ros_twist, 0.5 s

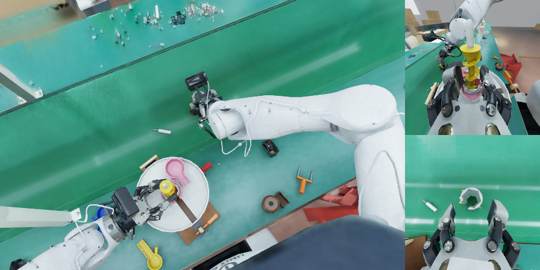R 588 -173 106, 71 2 -71, 4 -100 0, 77. L 324 54 240, 18 -98 0, -98 -18 1, 36. Camera 216 4 910, 29 -14 -95, -44 -90 0

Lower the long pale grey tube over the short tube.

right_twist: {linear: {x: 0.000, y: 0.000, z: 0.000}, angular: {x: 0.00, y: 0.00, z: 0.00}}
right_gripper: {position: 0.076}
left_twist: {linear: {x: 0.002, y: -0.002, z: 0.002}, angular: {x: -0.01, y: 0.00, z: 0.00}}
left_gripper: {position: 0.000}
